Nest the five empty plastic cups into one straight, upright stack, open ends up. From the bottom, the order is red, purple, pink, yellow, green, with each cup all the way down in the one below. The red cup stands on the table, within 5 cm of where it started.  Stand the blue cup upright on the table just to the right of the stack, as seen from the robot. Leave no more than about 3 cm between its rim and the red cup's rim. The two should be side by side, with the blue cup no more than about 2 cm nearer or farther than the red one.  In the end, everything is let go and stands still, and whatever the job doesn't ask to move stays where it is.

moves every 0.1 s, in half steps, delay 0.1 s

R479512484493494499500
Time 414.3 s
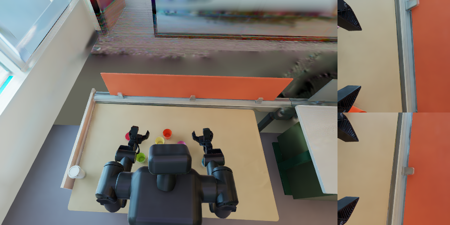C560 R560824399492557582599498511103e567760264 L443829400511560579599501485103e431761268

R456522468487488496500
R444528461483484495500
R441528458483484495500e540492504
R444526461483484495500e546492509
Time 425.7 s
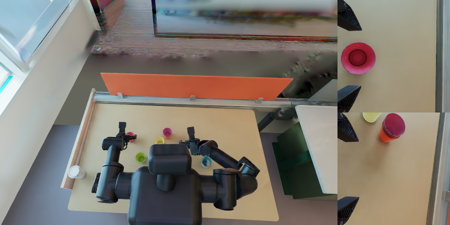C560 R535830378492586550599500516103e601742296 L415844391502586551600500497103e417758283

R516498491
R515498489
R515498489
R510498492
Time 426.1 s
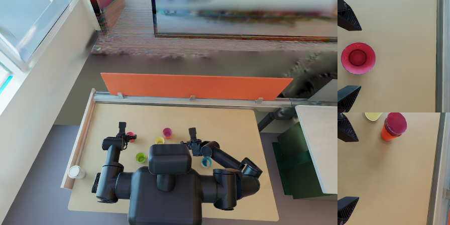C560 R538829376492586550599500516103e603741294 L415844391502586551600500497103e417758283

R505500497
hold
hold
hold
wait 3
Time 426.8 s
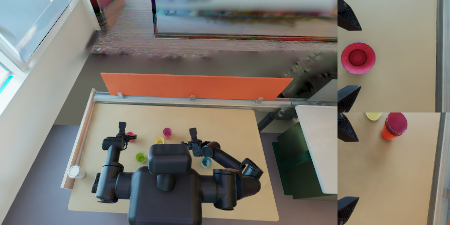C560 R539829376492586550599500516103e604740294 L415844391502586551600500497103e417758283

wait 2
L501524501500500500493
L502548504500500500493
L503548508499500499487
L508534515499500499490
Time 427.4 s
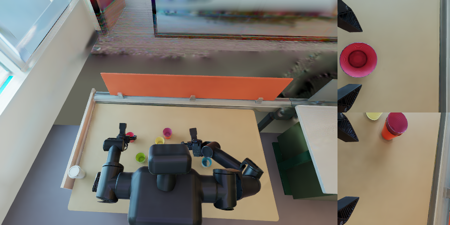C560 R539829376492586550599500515103e604740294 L414850391501586550600500497098e417758284

L505514515500500500468
L508504510501500499472
L505498507501500499479
L503498503500502500489
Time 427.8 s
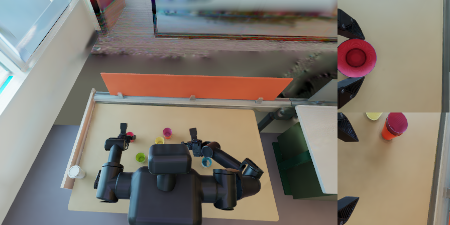C560 R539829376492586550599500515103e604740294 L415853393501587550600500498076e418758287

L503488503500502500489
L503478503500500500489
L502454504
L497438503e479494484
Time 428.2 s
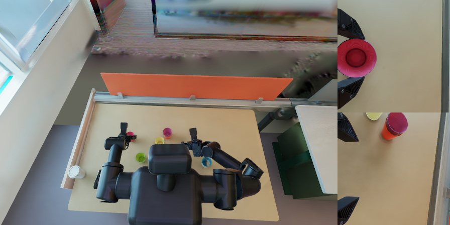C560 R539829376492586550599500515103e604740294 L416850393501587549600500497076e418758287

L496422504e475494483
L492416503
L495446506
L496478507
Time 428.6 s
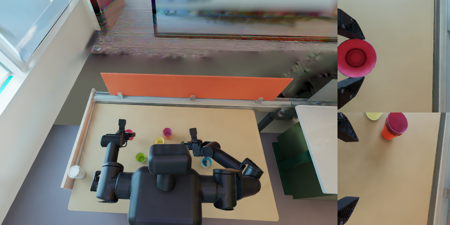C560 R539829376492586550599500515103e604740294 L416837393501587549600500497076e415757285

hold
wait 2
L519482503501506499490
L539464505501510499490
L557462508501514501490
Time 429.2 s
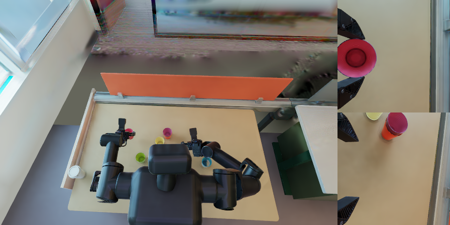C560 R539829376492586550599500515103e604740294 L417833393503587550600500495076e414757285

L566470511501514501490
L573476512501514499490
L573480512501512499490
L573482512501512499490
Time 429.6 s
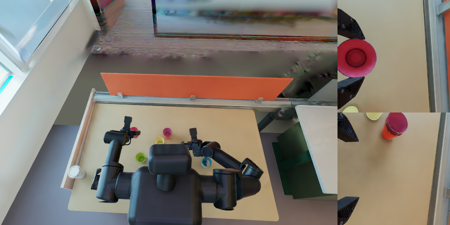C560 R539829376492586550599500515103e604740294 L429828394507587549599500486076e416757287

L576482511501514499490
L574482513501514501490
L573482514501514501490
L576482514501514499490
